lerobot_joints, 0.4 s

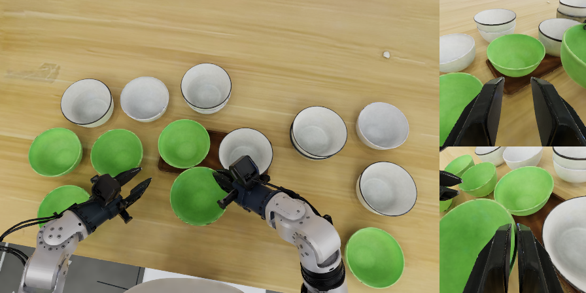R joints -14 -20 8 -36 47 80 9, 263 4 110, 42 74 -52, 75 -61 -26, 5. L joints 29 33 12 -41 -24 34 -35, 238 151 102, 77 -53 -36, -56 -83 0, 25. Camera 123 -20 693, 32 5 -95, 15 -99 0
{"right_j1.pos": -13.6, "right_j2.pos": -19.6, "right_j3.pos": 7.7, "right_j4.pos": -36.3, "right_j5.pos": 47.1, "right_j6.pos": 80.2, "right_j7.pos": 8.6, "right_grip.pos": 6, "left_j1.pos": 29.3, "left_j2.pos": 32.5, "left_j3.pos": 12.4, "left_j4.pos": -41.2, "left_j5.pos": -23.9, "left_j6.pos": 33.6, "left_j7.pos": -34.8, "left_grip.pos": 30}

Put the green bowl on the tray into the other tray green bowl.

{"right_j1.pos": -33.1, "right_j2.pos": -18.5, "right_j3.pos": 14.1, "right_j4.pos": -11.9, "right_j5.pos": 43.4, "right_j6.pos": 73.6, "right_j7.pos": 16.2, "right_grip.pos": 0, "left_j1.pos": 29.3, "left_j2.pos": 32.5, "left_j3.pos": 12.4, "left_j4.pos": -41.2, "left_j5.pos": -23.9, "left_j6.pos": 33.6, "left_j7.pos": -34.8, "left_grip.pos": 29}
